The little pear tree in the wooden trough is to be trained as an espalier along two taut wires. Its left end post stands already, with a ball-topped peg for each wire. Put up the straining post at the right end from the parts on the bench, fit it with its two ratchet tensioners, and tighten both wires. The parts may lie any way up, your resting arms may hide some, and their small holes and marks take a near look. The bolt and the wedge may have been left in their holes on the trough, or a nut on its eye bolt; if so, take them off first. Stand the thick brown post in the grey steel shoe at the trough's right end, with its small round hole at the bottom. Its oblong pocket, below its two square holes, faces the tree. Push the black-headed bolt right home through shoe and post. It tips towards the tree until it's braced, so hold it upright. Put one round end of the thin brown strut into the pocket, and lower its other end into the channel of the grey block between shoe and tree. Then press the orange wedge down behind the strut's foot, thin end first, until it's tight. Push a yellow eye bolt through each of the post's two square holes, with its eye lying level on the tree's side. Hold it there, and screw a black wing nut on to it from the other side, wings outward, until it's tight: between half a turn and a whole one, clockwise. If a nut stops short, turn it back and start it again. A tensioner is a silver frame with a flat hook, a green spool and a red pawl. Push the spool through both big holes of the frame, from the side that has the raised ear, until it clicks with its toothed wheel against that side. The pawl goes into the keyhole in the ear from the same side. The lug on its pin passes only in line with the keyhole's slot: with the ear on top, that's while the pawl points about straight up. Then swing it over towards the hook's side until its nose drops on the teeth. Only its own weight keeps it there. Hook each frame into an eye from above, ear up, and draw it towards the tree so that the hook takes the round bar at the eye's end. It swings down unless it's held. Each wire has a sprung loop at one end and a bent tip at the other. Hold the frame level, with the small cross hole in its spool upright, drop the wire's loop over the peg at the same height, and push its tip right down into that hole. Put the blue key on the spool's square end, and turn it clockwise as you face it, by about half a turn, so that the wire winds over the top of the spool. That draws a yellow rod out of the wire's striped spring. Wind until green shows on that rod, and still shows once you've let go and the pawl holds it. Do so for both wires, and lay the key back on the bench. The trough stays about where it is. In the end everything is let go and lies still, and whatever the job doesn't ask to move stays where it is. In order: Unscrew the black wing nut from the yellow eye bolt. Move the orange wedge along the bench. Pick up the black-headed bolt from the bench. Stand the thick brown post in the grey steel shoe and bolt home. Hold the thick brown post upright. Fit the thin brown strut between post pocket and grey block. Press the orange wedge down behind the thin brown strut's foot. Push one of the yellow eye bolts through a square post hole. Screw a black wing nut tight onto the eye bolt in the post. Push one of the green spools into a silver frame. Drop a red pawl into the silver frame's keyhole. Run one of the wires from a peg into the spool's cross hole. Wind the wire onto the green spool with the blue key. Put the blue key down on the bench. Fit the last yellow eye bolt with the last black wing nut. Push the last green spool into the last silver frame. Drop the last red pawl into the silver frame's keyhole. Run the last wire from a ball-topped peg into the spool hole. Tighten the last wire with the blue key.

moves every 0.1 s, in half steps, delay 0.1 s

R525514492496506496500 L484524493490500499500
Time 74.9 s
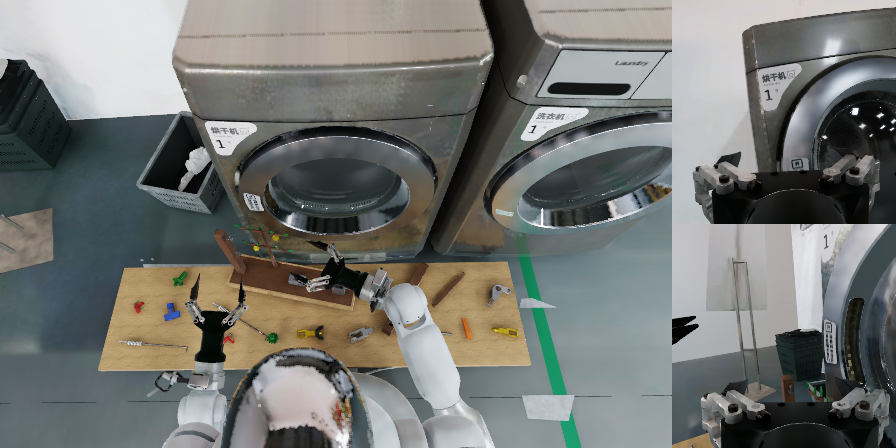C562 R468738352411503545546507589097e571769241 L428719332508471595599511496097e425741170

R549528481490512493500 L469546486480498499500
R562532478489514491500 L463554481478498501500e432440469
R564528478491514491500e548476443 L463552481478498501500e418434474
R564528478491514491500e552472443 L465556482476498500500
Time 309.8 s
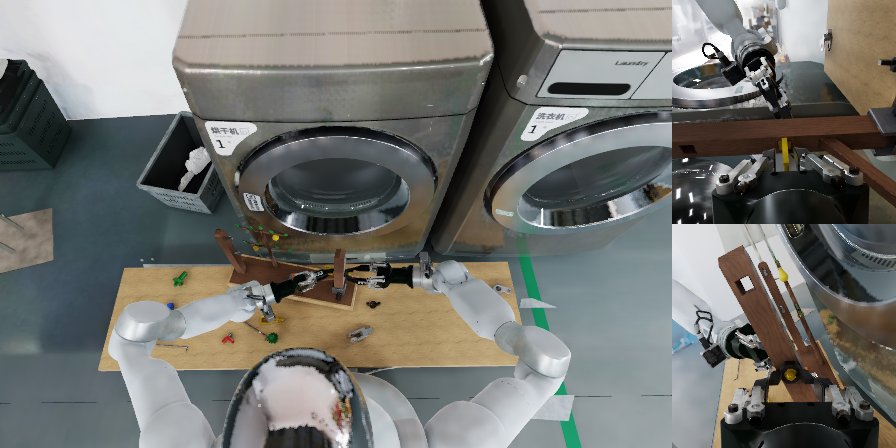C562 R504796360403523513522544587049e607730281 L491795362593501536499600500019e384721297

R496500500482498505490
R496500500480498505490
R496500498480498505490
R496500496480498505490
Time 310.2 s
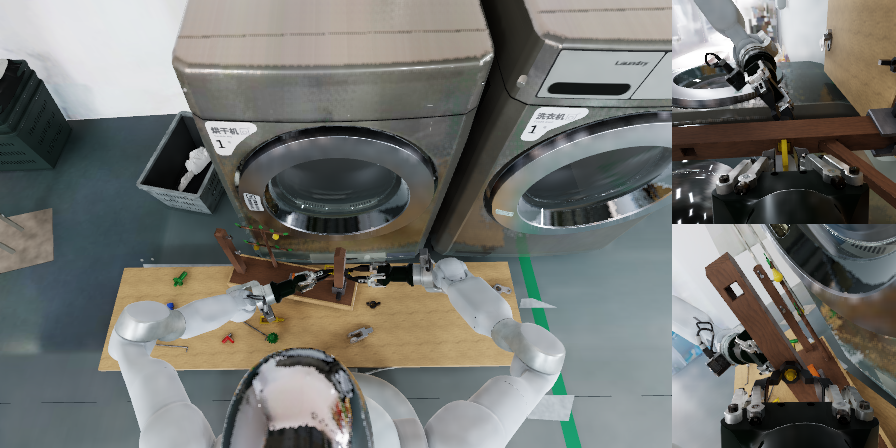C562 R504796360403521510520555581049e605730283 L491795362593501536499600500019e384721297

R496500496480498507490
R496500496480498507490
R500500500500500500490
R500500500500500500490
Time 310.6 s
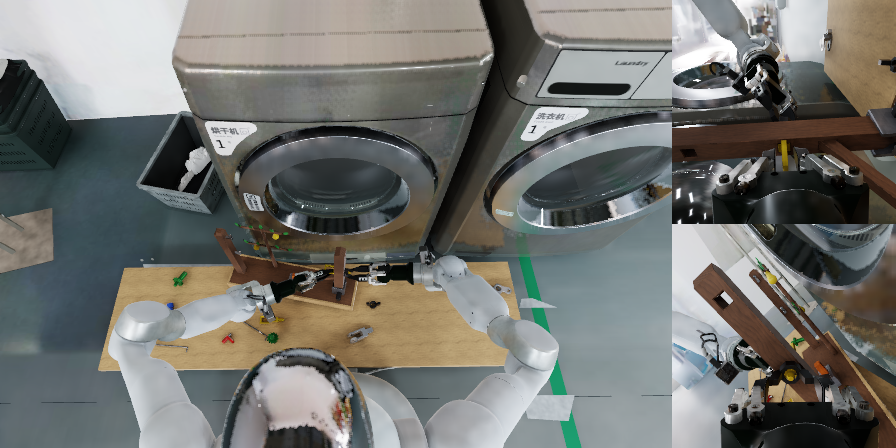C562 R504796360402519507518564575049e603731284 L491795362593501536499600500019e384721297

hold
hold
hold
hold
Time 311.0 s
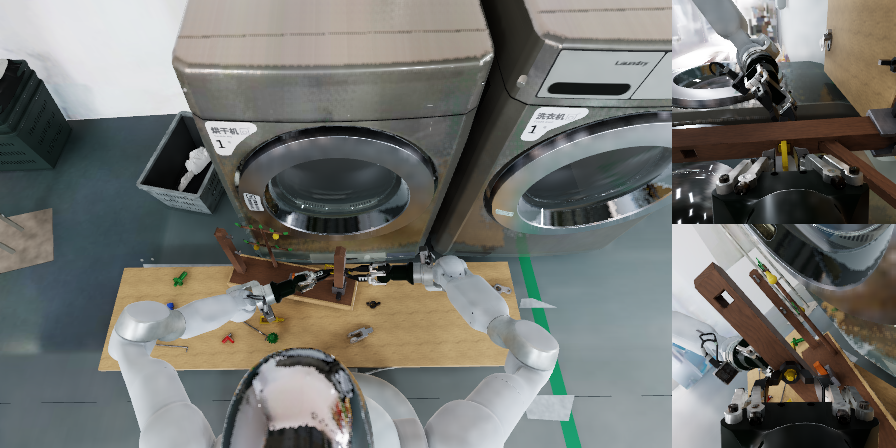C562 R504796361402519507518565574049e603731284 L491795362593501536499600500019e384721297

R498500494502500500490
R499502490
R499502492502500500515
R498502494502498500515
R498500496502498500513
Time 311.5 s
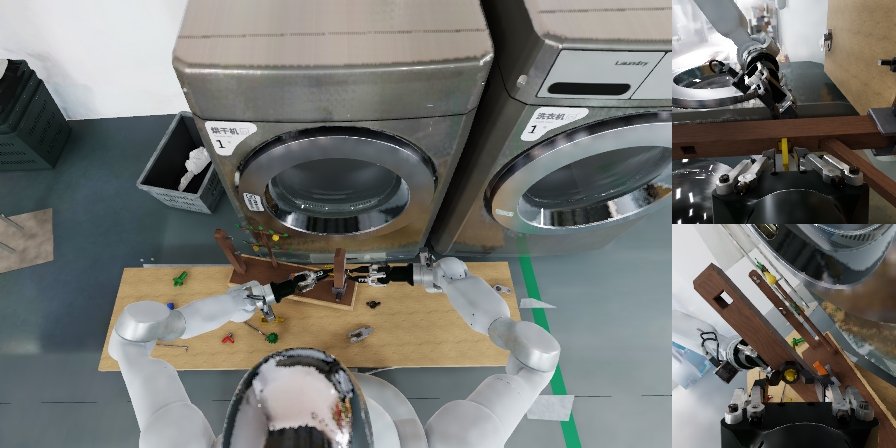C562 R504796359402519507518564575059e603731284 L491795362593501536499600500019e384721297

hold
hold
hold
hold
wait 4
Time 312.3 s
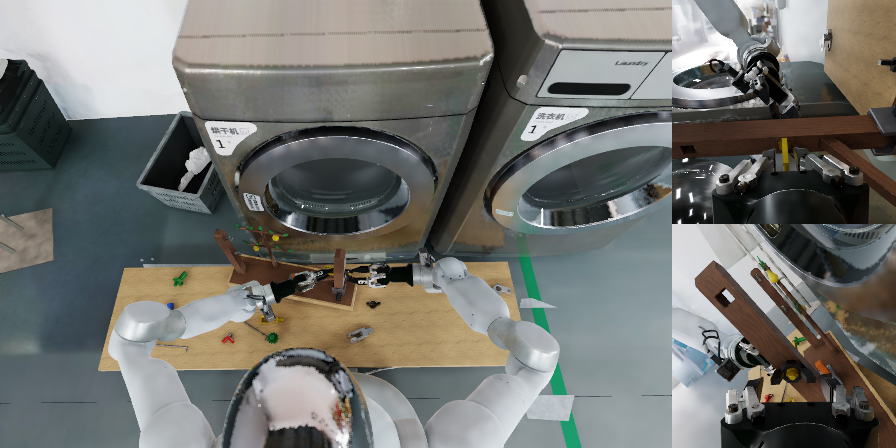C562 R504796359402519507517564575063e604731283 L491795362593501536499600500019e383720296

R522498499 L480500493498500502500
R542496497500500498500 L459500483
R547504493505496492500 L451506477495500508500
R537510486509492491500 L460510473491502511500
R522520477513486487500 L466512472487502519500
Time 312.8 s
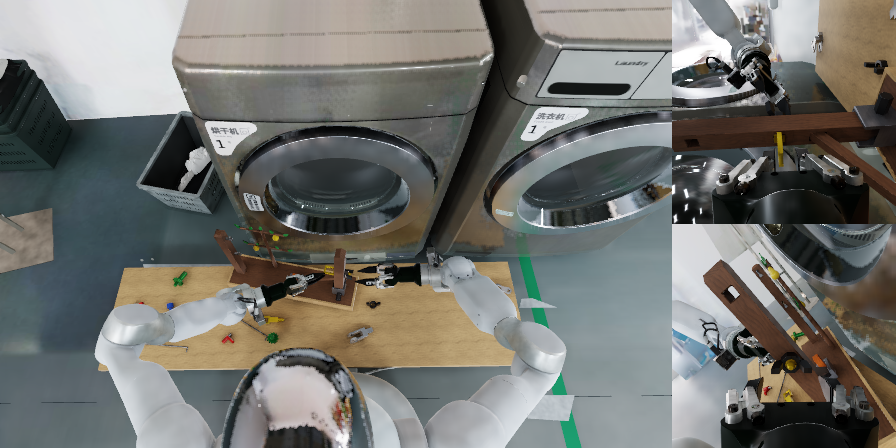C562 R511796357403522504517560578063e606729283 L482796358593507536493600496019e377715293

R512532473515480481500 L466518468482502525500
R504532470517478479495 L470514466480504527500
R500534468517478481495 L472516464480504527500
R500536466517478481493 L472516466482504527505e468460472
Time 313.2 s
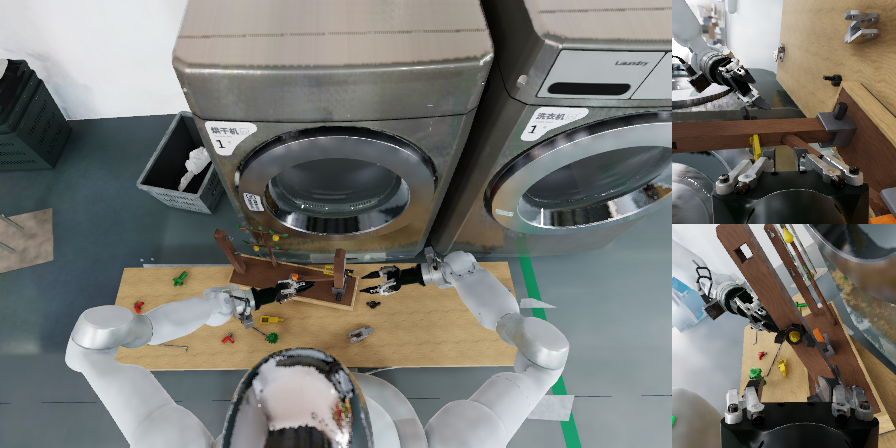C562 R513803351407537493512547587059e606726285 L474801352589532532472595483019e369705289

R500536468517478479500 L470520464480504529505e472464472
R498532466517476479495 L472514468482504529505
R500534466517476479500 L474512468482504527500
R500534466517478481500 L472518464480504527500
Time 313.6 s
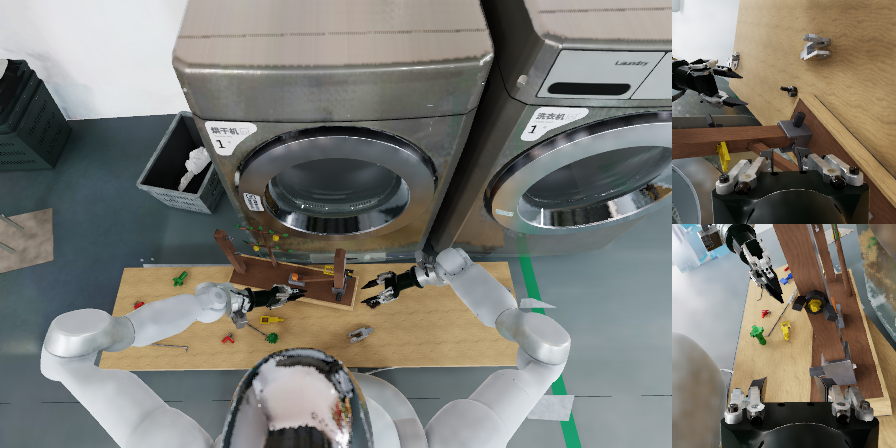C562 R514811345416553484503533594053e607723287 L467806346580555524452583471025e365697285

R500534466517478481500 L470520466480504529500
R500536464519476479495 L470520468482504529500
R498534464519476479495 L468520466482504529500
R496532464517476481495 L468520464480504529500
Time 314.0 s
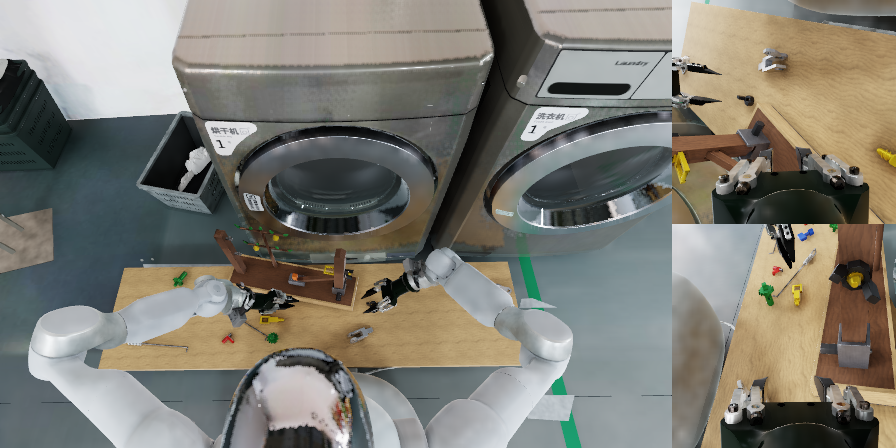C562 R515818340427566481493521598050e607721288 L460810340568572515436567463025e364692285

R498534464517476481500 L472518468480506529500e507490513
R498534464517476479500 L470520468480506529500e511494517
R497534462517476479500 L472520470482504529500
R497532462517476481500 L470520470482504529500
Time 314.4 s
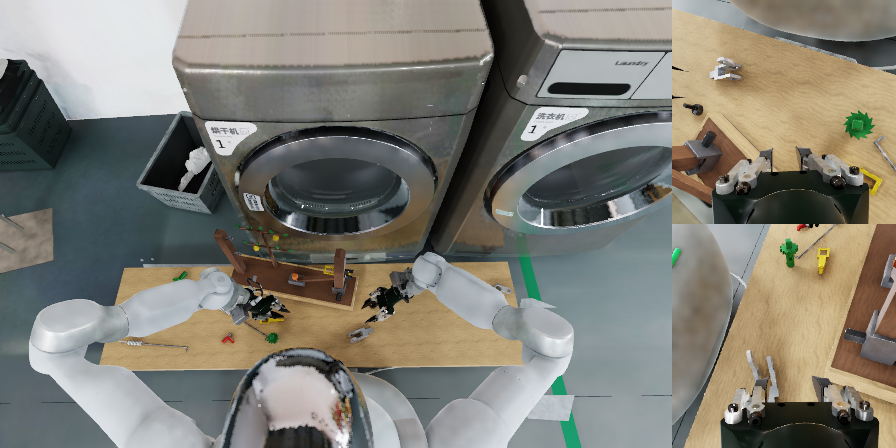C562 R517827333444581480477508597047e607718289 L451816332547588499421542455025e366688289

R495534460517476481500 L470522468482504529500
R494518474509486489500 L481514485491502517500
R492512477505490492500 L483510489491502515500
R501516486509490491500e498508498 L475514482487502519500
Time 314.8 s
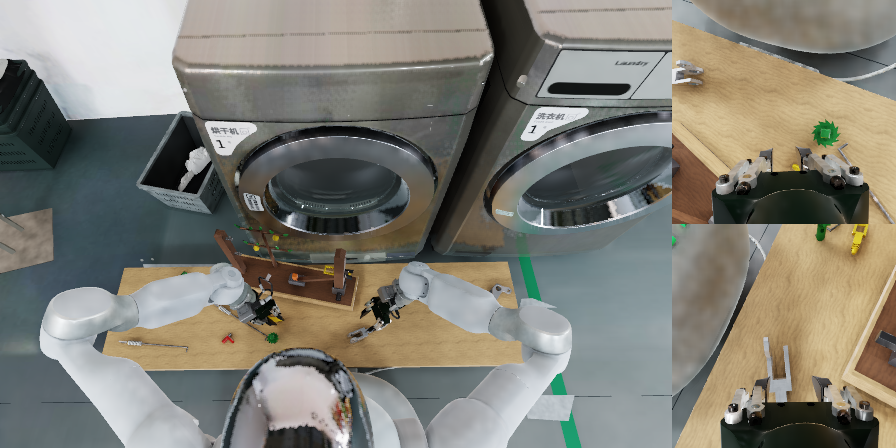C562 R517832328454587481466503594047e607718290 L447818327534594490415526454025e370687294

R495516482507490492500e496510498 L481514485489502517500
R493506487502496496500 L486510493495500512500
R494504494502496498500 L490506495495502510500
R498506494502496498500 L489506491493502510500
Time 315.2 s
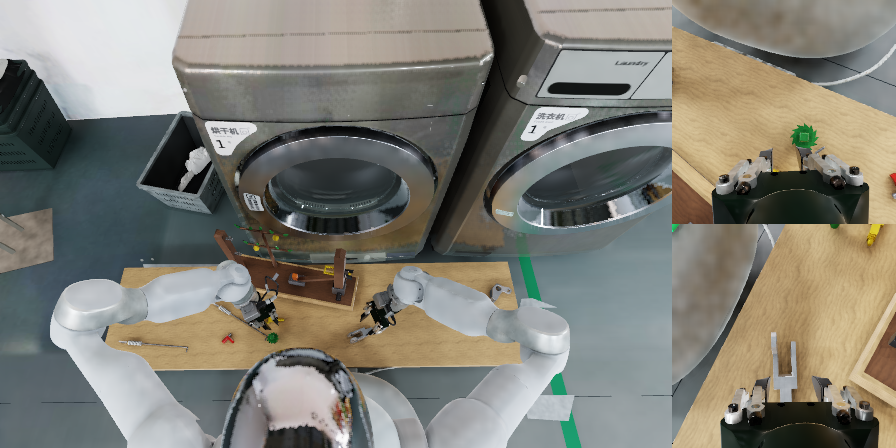C562 R517834326460590483461501592047e606719290 L443821323522596482412512453025e374687298

R496504494502496498500 L490508493495502508500e507508509
R496504494 L488508493495500508500e508510507
R496504494502498498500 L492506493495500508500
R498502496 L494506496495500508500
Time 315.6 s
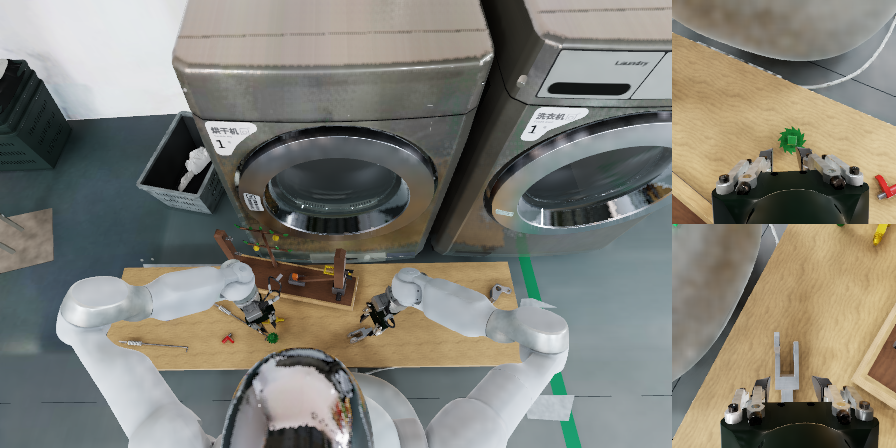C562 R517835326461591483460500592047e606719290 L441822322517596479412506454025e376687300

R498500496 L492508493495500508500
L494506496496500506500
hold
hold
